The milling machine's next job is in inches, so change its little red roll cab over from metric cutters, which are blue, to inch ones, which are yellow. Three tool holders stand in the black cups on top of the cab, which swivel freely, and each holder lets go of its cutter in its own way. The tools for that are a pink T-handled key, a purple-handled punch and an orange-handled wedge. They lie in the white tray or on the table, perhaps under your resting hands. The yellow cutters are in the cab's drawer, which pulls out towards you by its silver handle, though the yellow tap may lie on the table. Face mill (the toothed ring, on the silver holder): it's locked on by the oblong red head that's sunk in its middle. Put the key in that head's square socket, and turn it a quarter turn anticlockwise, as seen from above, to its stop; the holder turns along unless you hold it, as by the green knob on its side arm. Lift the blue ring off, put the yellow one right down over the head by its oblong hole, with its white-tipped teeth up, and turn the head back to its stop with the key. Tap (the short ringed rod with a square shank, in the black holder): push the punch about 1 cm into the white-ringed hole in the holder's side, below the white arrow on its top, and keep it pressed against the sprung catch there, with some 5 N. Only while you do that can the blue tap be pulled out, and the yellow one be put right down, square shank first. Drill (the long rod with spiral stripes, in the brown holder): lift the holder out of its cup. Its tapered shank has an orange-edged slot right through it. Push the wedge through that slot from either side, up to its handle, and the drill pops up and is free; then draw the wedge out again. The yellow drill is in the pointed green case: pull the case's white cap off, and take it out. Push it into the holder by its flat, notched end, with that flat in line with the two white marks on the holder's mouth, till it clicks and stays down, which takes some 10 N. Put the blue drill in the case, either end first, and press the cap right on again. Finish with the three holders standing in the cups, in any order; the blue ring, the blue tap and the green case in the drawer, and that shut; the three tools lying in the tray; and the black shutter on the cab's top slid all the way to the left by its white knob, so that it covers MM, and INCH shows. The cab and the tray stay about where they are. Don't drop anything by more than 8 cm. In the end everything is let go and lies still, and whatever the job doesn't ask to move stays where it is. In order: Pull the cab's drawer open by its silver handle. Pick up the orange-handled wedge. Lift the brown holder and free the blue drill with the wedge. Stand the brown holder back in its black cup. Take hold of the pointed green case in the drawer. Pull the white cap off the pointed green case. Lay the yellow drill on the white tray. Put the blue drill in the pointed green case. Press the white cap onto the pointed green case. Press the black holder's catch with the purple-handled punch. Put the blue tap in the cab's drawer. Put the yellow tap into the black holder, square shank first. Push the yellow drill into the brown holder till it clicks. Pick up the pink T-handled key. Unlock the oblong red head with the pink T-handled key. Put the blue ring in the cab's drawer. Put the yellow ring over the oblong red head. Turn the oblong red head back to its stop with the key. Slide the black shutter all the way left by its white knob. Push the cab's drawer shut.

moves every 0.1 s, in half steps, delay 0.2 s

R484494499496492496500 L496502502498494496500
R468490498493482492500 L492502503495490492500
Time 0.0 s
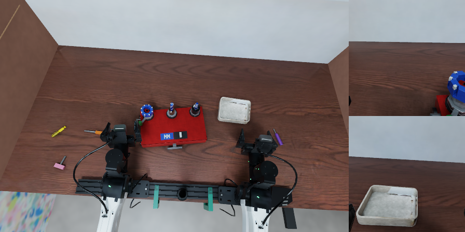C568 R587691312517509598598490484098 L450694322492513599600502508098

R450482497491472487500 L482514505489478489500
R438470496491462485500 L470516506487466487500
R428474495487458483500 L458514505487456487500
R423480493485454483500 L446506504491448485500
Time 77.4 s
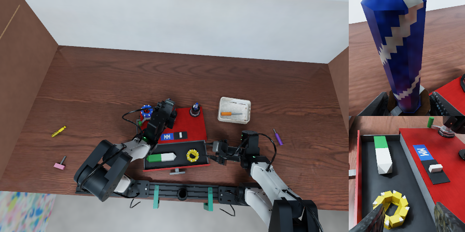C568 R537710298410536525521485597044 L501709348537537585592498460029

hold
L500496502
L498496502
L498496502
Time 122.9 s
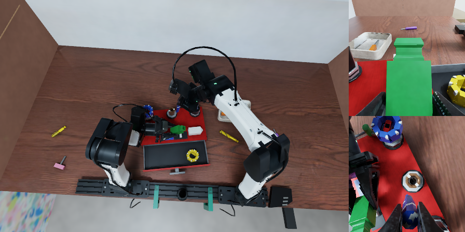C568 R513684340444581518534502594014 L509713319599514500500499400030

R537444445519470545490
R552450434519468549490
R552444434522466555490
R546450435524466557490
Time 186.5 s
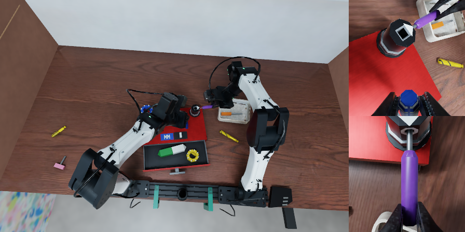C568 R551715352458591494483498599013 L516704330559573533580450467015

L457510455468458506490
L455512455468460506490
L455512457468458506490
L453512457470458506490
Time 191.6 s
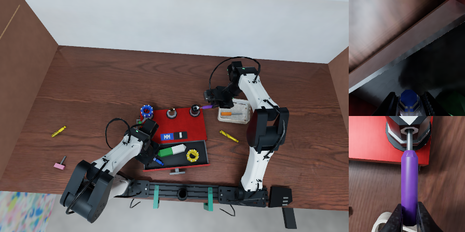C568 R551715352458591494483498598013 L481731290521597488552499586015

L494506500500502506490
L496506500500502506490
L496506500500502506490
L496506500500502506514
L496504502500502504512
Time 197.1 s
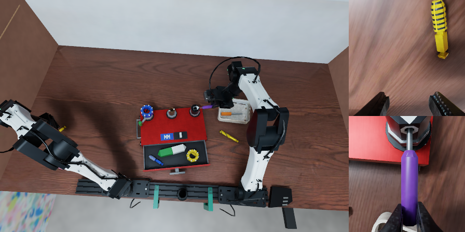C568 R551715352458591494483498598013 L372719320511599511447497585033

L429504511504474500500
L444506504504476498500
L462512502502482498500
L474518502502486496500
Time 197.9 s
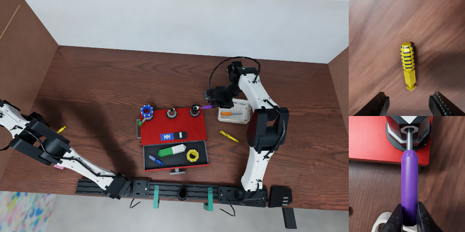C568 R551715352458591494483498598013 L360724322511599511435499576033

L492512497502494498500
L494512494
L498516494
L501516492
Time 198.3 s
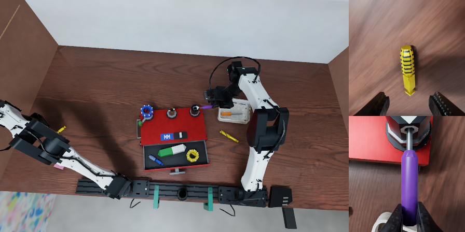C568 R551715352458591494483498598013 L359725323511599511433499574033

L503512490502496494500
L501508492
L499506492
L499508492
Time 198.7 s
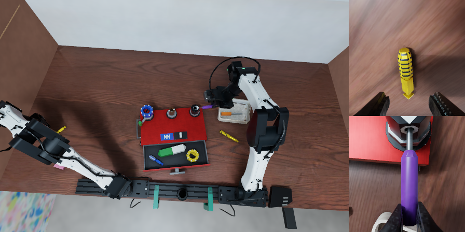C568 R551715352458591494483498598013 L360726323511599511433499574033

L499508492
L501506492
L502506494
L502506498
hold
L502504502
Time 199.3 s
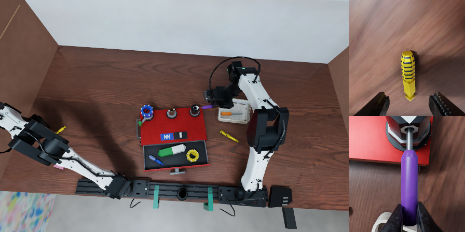C568 R551715352458591494483498598013 L359726322512598512432499573033

hold
hold
hold
hold
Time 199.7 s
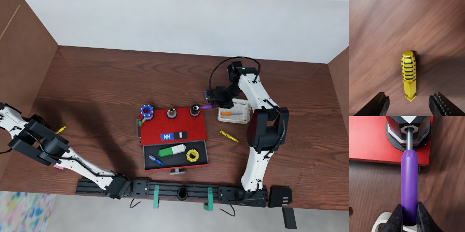C568 R551715352458591494483498598013 L360727322513598513432500573033

L496482498498498502500
L492466497496496504500
L492472499498494506500
L488482499498494506500
L494492496498494504500
L494492496498496504500
L494496496498496504500
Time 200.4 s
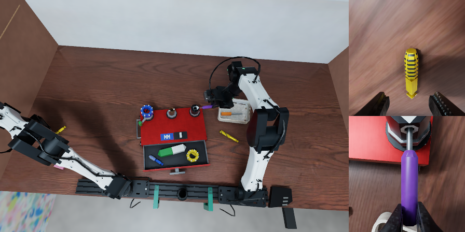C568 R551715352458591494483498598013 L360726322514598512430501571033

L494502496
L494504496
L496502496
L496500496
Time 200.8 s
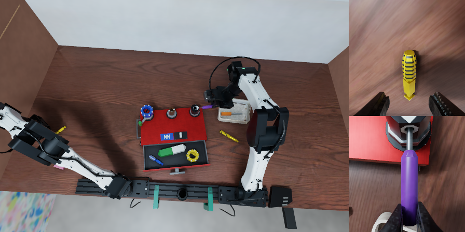C568 R551715352458591494483498598013 L360727322513598513429500570033

L498500496
L498500494
L498500494
L498498496
L496498496
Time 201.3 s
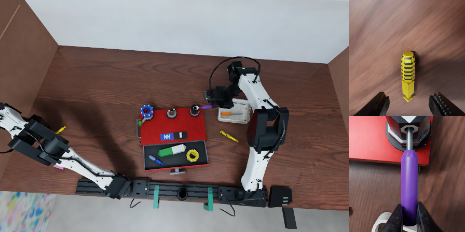C568 R551715352458591494483498598013 L360727322513598513428500570033

L496498496
L498498498
hold
hold
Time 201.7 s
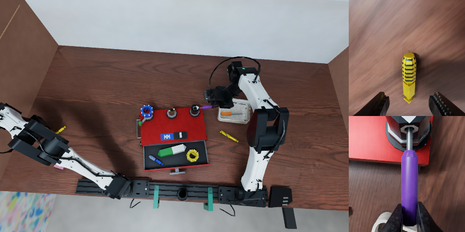C568 R551715352458591494483498598013 L359727322512599512428500570033

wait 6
L500504506508504495500
L501510512513508489500
L501514512519508483500
L499516510523508478500
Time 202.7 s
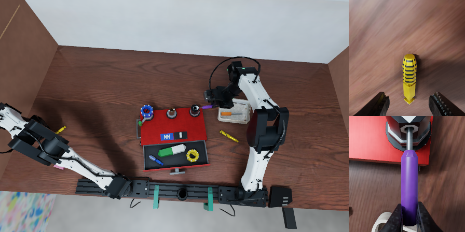C568 R551715352458591494483498598013 L359728322512598512429500570033

L500514506521504483500
L500514504517502487500
L504516506513502491500
L507522508510504493500
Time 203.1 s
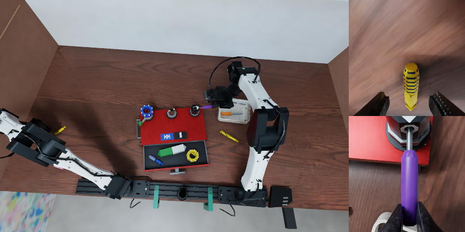C568 R551715352458591494483498598013 L359731321522596518429503570033

L507526508508504495500
L506528506508504497500
L506526504506504496500
L506518504506504496500
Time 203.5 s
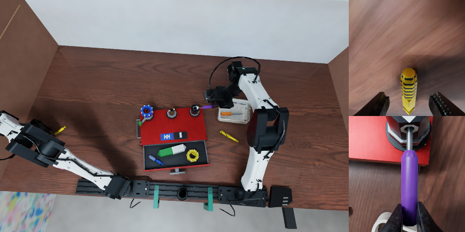C568 R551715352458591494483498598013 L359734321522595521429501570033

L504512504506504498500
L504508504506504498500
L508508503506504496500
L508506503506502496500
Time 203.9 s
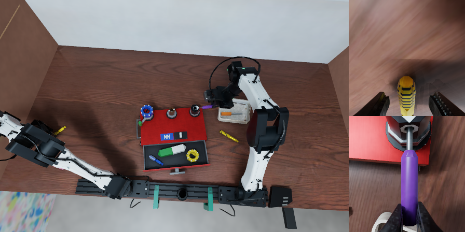C568 R551715352458591494483498598013 L358735322522595521429501570033

L508506501504502496500
L506506502
L502504502
L502504500
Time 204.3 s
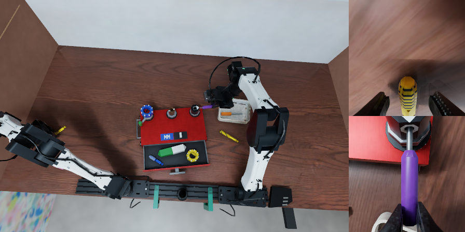C568 R551715352458591494483498598013 L359735322523595522430500571033

L502504500
hold
L500502500500500500467
L500502500500500500467
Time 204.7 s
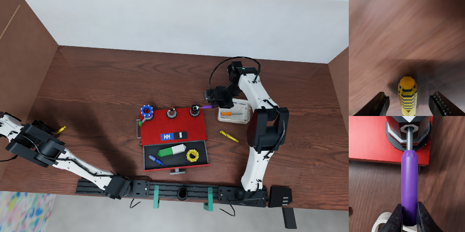C568 R551715352458591494483498598013 L359736322523595523430500571033

L500502500500500500486
L500500498500500500486
L500502498500500500486
L496492500
L492484503500500504490
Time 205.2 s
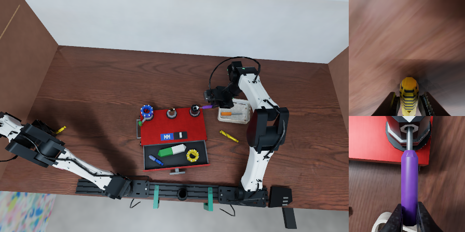C568 R551715352458591494483498598013 L359736322524594523430500571015

L486466505503500508490
L482446507505500510490
L486434507503500508490
L488422507503500508490
L488434505502500506490
L492448503502500506490
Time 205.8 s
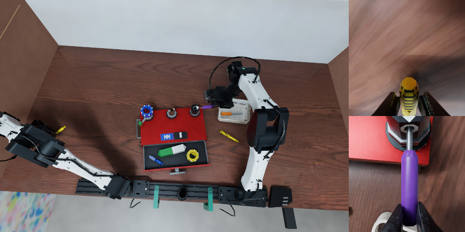C568 R551715352458591494483498598013 L360733322526594522430503571015

L488458505503500508490
L488462505503500508490
L488462505505500510490
L486462507505500510490
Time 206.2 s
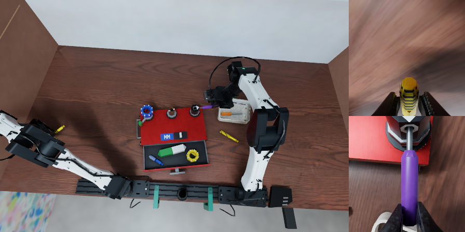C568 R551715352458591494483498598013 L361731321527594521430504571015

L486462505505500510490
L486462505505500510490
L486464507505500510490
L488464507505500510490
L490470505503500508490
L494480502
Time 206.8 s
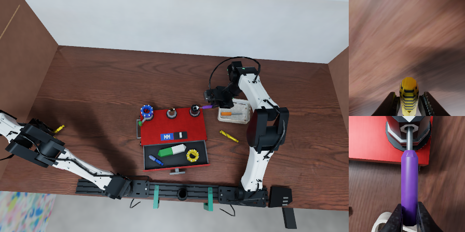C568 R551715352458591494483498598013 L360729322525594522430502571015

L498494500
L502504498
L502506498
L502506498
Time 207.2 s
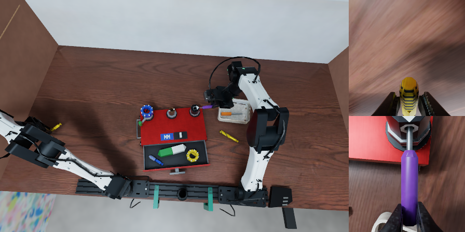C568 R551715352458591494483498598013 L359726322523594524430499571015

L502504498
L502504498
L502504498
L502504500
L502504500
L502504500
L528504502502508500490
L555502506502514500490
L577486507509524507490
L583468515517532519490
L561468516515528517490
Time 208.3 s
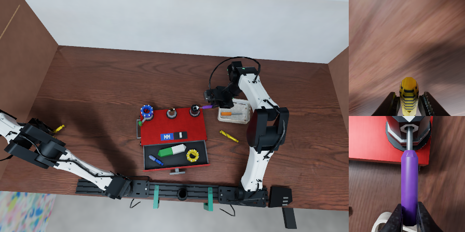C568 R551715352458591494483498598013 L365727320524594523432499573015

L561466516519530517490
L567476518521532519490
L587474518523538519490
L590464524528542522490
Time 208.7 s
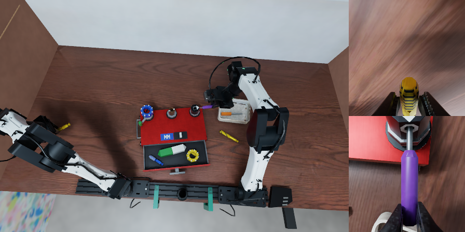C568 R551715352458591494483498598013 L373721321515595528444484581015

L588462524528544524490
L590466522528544522490
L594470522526544522490
L596474522526544522490
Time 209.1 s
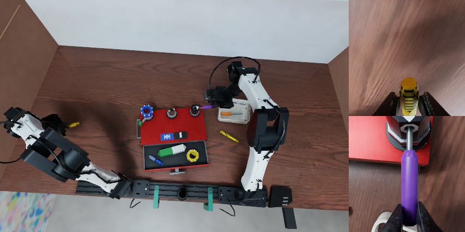C568 R551715352458591494483498598013 L386714324506592539464466587015

L596474522526546522490
L596476522526546522490
L598478522526544522490
L599480520526544522490
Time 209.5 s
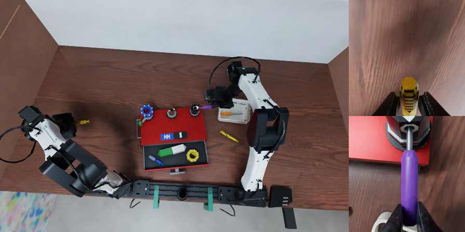C568 R551715352458591494483498598013 L399708326501587550489451586015

L573490515517532513490
L571494513515532513490
L577498513515534519490
L593494512518540525490
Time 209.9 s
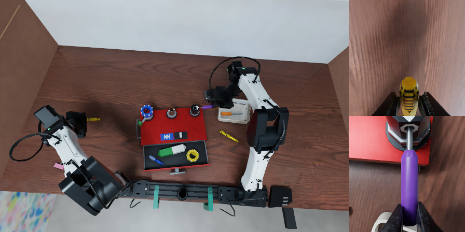C568 R551715352458591494483498598013 L410703328499581559510441580015

L593490512520540529490
L591494512518538527490
L589500510516536525490
L565506508509526517490
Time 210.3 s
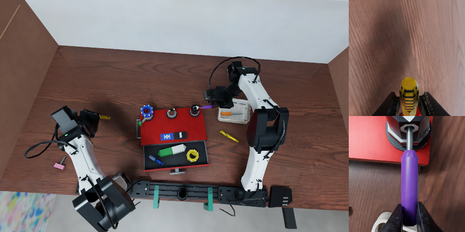C568 R551715352458591494483498598013 L425699331501572569535435568015

L565508508509524517490
L573508509511526519490
L567510506509524515490
L565510506511524517490
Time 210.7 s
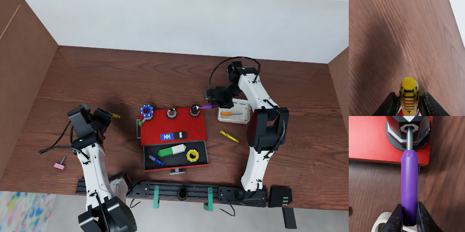C568 R551715352458591494483498598013 L437697333504566575552434555015

L571512509511526519490
L567514506509522517490
L567516506507522520490
L571520507507522522490
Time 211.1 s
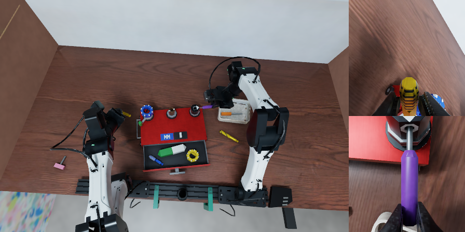C568 R551715352458591494483498598013 L449695334511559580564435540015

L561522506505520520490
L561526506507520522490
L567526508510522525490
L562528504506520524490
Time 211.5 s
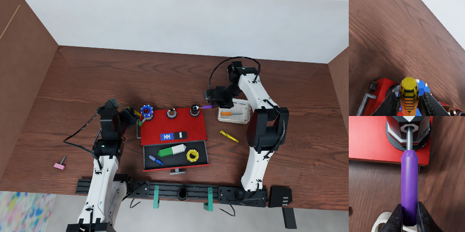C568 R551715352458591494483498598013 L460694336516555582574439526015

L562530504506518526490
L567528508508520528490
L561528506508518526490
L559520510510516525490
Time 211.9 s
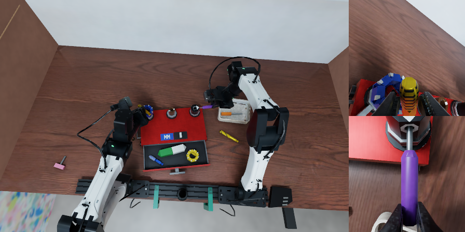C568 R551715352458591494483498598013 L473694338523549584583445510015

L563510514514518523490
L567504516516518523490
L573504515516520525490
L579506515516522527490
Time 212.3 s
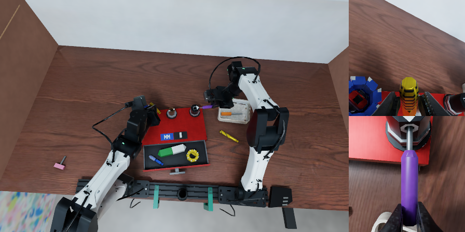C568 R551715352458591494483498598013 L484693340528544585588452496015

L573504515516520525490
L577496515518522523490
L583492515520524523490
L589494514520526523490
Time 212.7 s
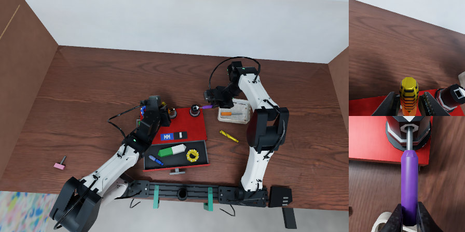C568 R551715352458591494483498598013 L496695342533541585591463482015

L591498514520528523490
L593498514520528523490
L587498512520526523490
L585500510520526523490
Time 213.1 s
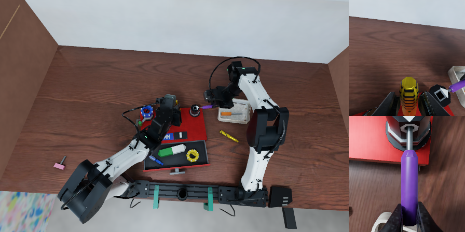C568 R551715352458591494483498598013 L510694344542537583590473466015

L577502509519522521490
L569504510517520519490
L557506506515518517490
L545512507513514515490
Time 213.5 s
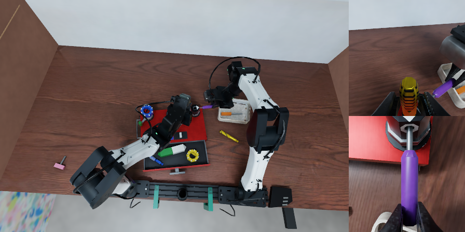C568 R551715352458591494483498598013 L522694345548534581588485454015

L536518506509512511490
L530522504507510510490
L526518502507508508490
L522516499506508506490
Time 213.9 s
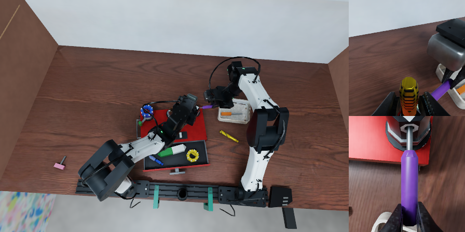C568 R551715352458591494483498598013 L525696347549533580586492450015

L518518497504506502490
L514522497
L512520495502504502490
L512518493
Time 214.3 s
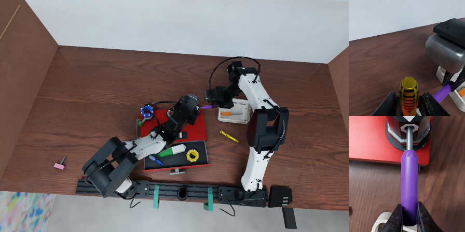C568 R551715352458591494483498598013 L526696348550530581586493449015

L509520491
L509520491
L509522491
L509520491
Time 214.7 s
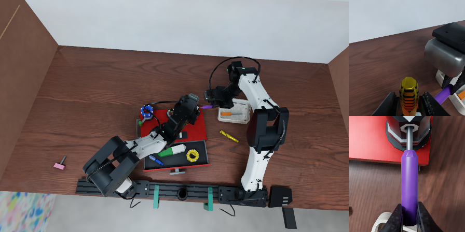C568 R551715352458591494483498598013 L527695348551529581586493449015

L509522491
L509522491
L506520494
L502516496
L500512496
L500508496
